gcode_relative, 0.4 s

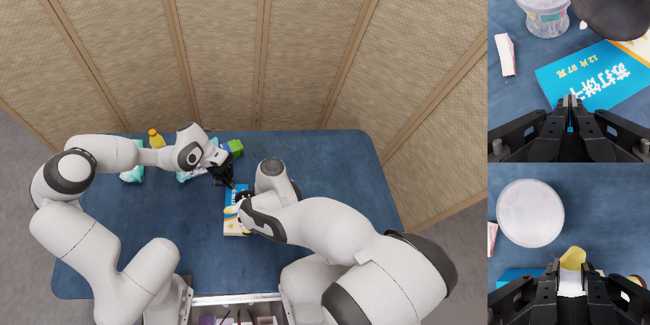R 270 -122 134, 0 -1 -100, -100 4 0, 22. L 400 5 70, -36 -47 -81, -83 55 5, 1. Camera -101 -17 1158, 49 -3 -87, -5 -100 1

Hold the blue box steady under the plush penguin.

T1 G91 G1 X14.7 Y23.7 Z-28.7 A-0.1 B0.1 C-0.1 S0.0
T2 G91 G1 X-0.1 Y-0.2 Z0.1 A0.0 B-0.1 C-0.1 S0.0
